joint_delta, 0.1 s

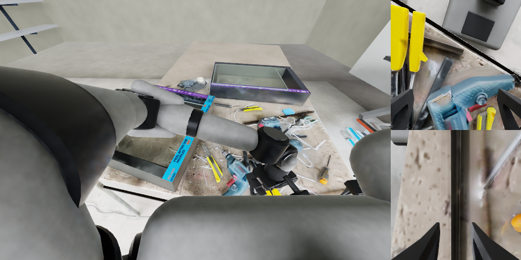R joints -12 114 -52 -99 2 -35 -33, 224 -480 70, -1 27 -96, 100 3 -1, 31. L joints -63 4 -90 -115 -20 35 -78, 238 -167 134, -14 0 -99, -34 94 5, 84. Torso joints 678. Base. Camera 63 61 588, 70 -1 -71, -1 -100 0

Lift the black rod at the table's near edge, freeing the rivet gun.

R505493501504496501504501 L532406479565492516503502 B500500500
